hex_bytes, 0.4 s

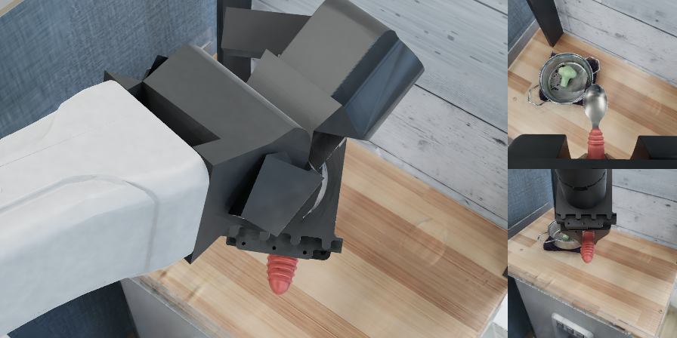R 24 482 285, 12 82 56, 98 -2 -18, 18. Camera 588, 0 81 58, 100 0 0

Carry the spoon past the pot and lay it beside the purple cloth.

8D25F783A7CE7BF86CD5E
